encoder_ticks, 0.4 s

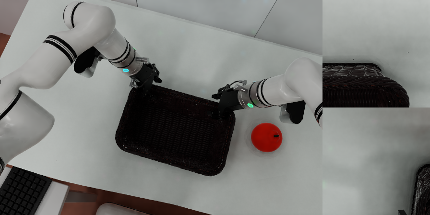R joints 80 94 -7 29 161 -52 271, 433 -63 102, 3 41 -91, -100 0 -4, 42. L joints -63 -104 -86 -30 -62 76 81, 433 106 103, 3 -36 -93, 100 0 3, 42. Camera 154 4 914, 27 8 -96, 28 -96 0
2962,3119,1974,2379,3879,1452,5131,42,1326,862,1067,1708,1342,2912,2972,42

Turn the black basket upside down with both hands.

2965,3119,1972,2381,3877,1451,5136,21,1329,859,1068,1705,1344,2912,2975,22
